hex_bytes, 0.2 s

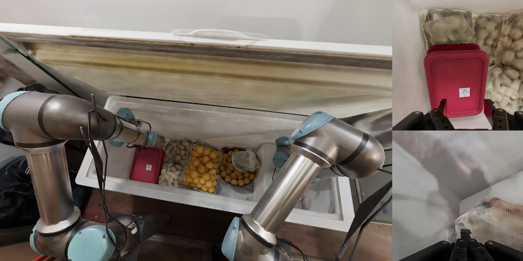R 514 1127 78, 33 58 -75, -78 62 13, 0. L -424 1056 325, -4 96 -28, 99 -1 -17, 60. Camera 1456, -6 92 38, 100 7 0

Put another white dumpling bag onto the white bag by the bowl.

7ED8068357F782A7F5FFF800800800800800800507
